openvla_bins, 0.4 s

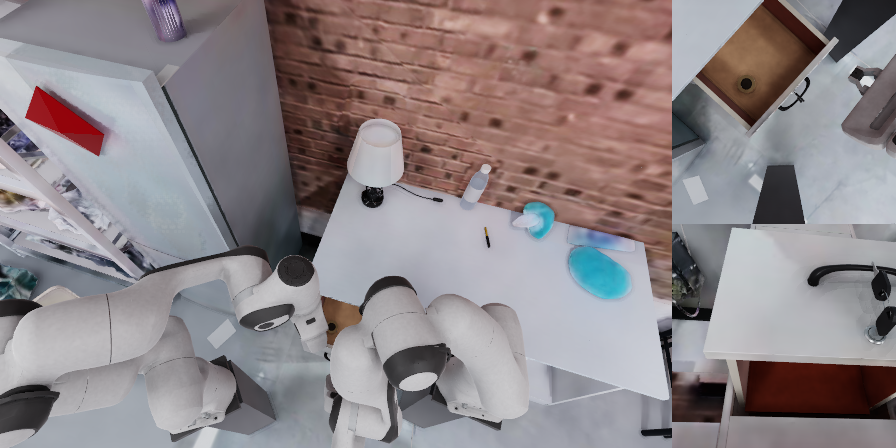R 75 488 1154, 19 -40 90, -98 -19 12, 0. L -81 244 922, -1 55 84, 42 76 -49, 78. Camera 1228, 0 -54 -84

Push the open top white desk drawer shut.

133 153 167 171 136 123 0 128 128 128 128 128 128 255
